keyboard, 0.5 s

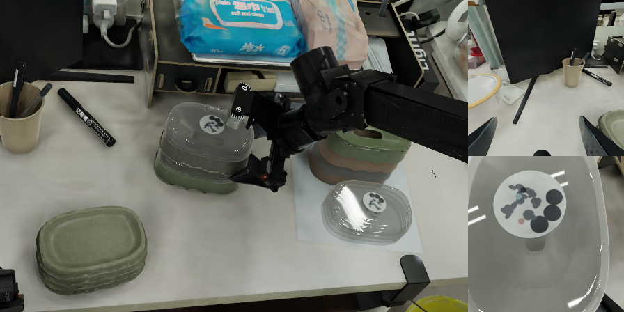R 168 716 586, -55 83 11, 19 0 98, 84. L -195 629 319, -29 13 95, 96 4 29, 88. Camera 772, 17 76 62, 98 -21 0

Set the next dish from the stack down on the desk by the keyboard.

R> x10
